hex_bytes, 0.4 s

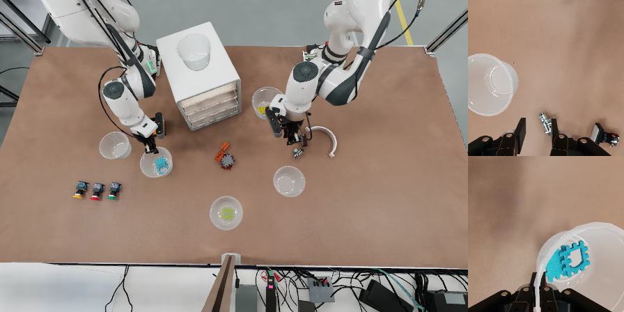R -379 933 333, 7 96 -26, 24 -27 -93, 7. L 209 851 350, 5 98 -18, -26 19 95, 34. Camera 1050, -2 95 31, 100 2 0

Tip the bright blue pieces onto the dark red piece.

AD08A051C8FC96698CEDF8008008008008008009DC
